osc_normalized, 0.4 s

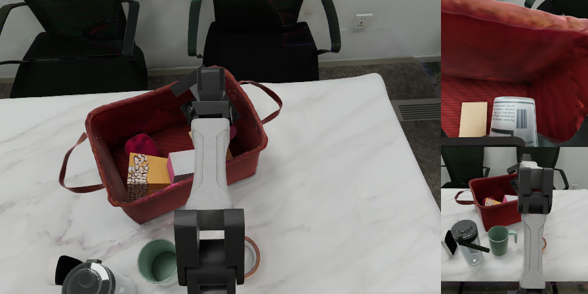R 586 -1 72, 60 7 -79, 47 -84 28, 58. Camera 148 -12 765, 47 1 -88, 0 -100 -1

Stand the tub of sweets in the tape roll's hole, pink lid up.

[-0.273, -0.020, 0.464, 0.401, -0.079, -0.290, 0.53]
